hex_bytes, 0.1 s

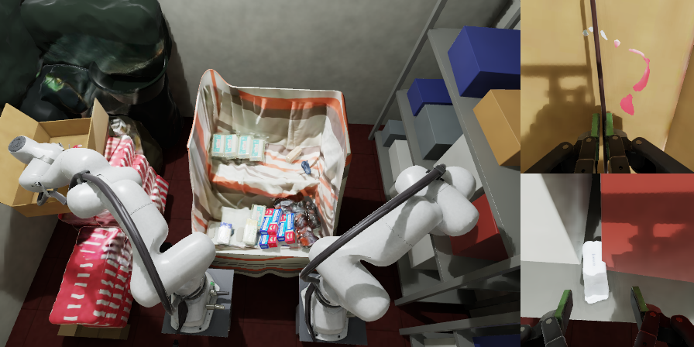R 847 1293 541, 70 71 2, 5 -2 -100, 70. L -891 1220 688, -3 99 13, 96 -1 30, 10. Camera 1240, 0 86 51, 100 0 0

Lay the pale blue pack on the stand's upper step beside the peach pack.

7FF80380880080080038B7FF7FE808800800800FFD
